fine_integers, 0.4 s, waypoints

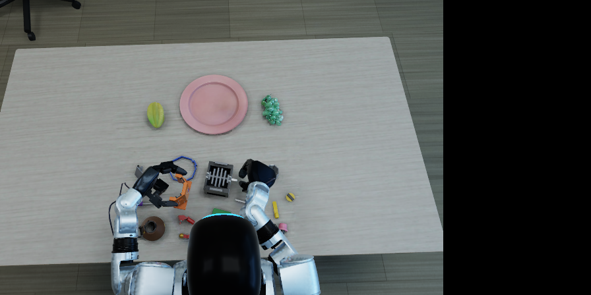R 297 -61 73, 14 70 -70, 98 -20 0, 9, tips -51 75 117, -47 89 124, -62 41 42. L 251 123 167, -24 -94 -26, 97 -24 -2, 79, tips 11 40 134, 14 131 131, 45 43 58. Camera -10 0 1082, 38 0 -92, -4 -100 -1
29718,-6108,7345,-19532,-15951,-8167,889,-5062,7491,11708,-4661,8887,12411,-6220,4081,4184,25134,12272,16746,15908,12686,-12441,7899,1150,3980,13371,1410,13058,13105,4545,4294,5819

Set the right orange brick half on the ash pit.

25846,-8680,10666,-16231,-20724,-6900,7069,-5247,5615,12001,-5274,10804,12768,-6220,4081,4184,25135,12281,16741,15907,12687,-12445,3574,1146,4001,13368,1412,13066,13104,4545,4294,5819
